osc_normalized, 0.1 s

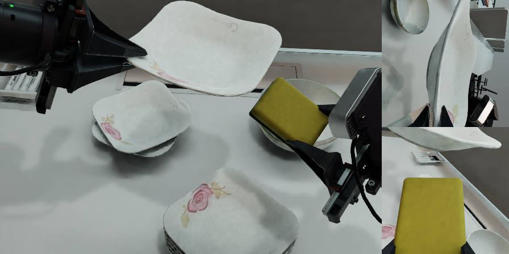R 322 -137 240, 61 76 -25, 79 -54 29, 47. L 337 64 321, 36 -82 -44, 17 -40 90, 10. Camera -25 -28 609, 67 5 -74, 8 -100 0

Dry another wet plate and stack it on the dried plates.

[0.028, 0.030, 0.007, 0.042, -0.049, 0.018, 0.95, 0.007, 0.003, 0.022, -0.022, 0.000, 0.019, 1.00]
